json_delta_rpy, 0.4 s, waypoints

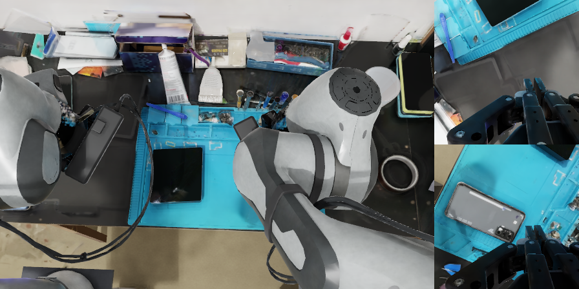R 313 -124 172, 6 18 -98, 86 49 14, 4. L 309 232 180, 11 -11 -99, -89 43 -15, 7. Camera 71 -24 963, 30 1 -95, 4 -100 0

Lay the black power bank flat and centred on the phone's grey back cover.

{"right": {"position": {"x": -6.4, "y": 45.5, "z": -40.5}, "rotation": {"roll": 4.3, "pitch": 5.1, "yaw": -9.6}, "grip": 0.06}, "left": {"position": {"x": -7.0, "y": -26.3, "z": -43.2}, "rotation": {"roll": -4.4, "pitch": 4.7, "yaw": 10.5}, "grip": 0.07}}
